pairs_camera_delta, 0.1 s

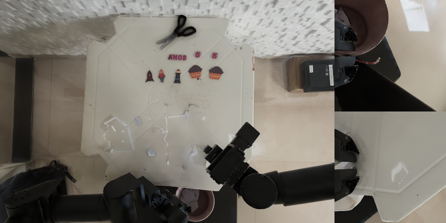R 162 152 865, 5 7 100, 75 66 -9, 12. L 61 381 904, 50 58 64, -60 77 -22, 10. Camera 895, -5 -7 -100

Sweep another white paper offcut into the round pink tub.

R: position x=-12 y=+13 z=+0 rotation rx=-0.3 ry=-0.4 rz=-5.5 grip=-1 | L: position x=+0 y=+0 z=+0 grip=-10
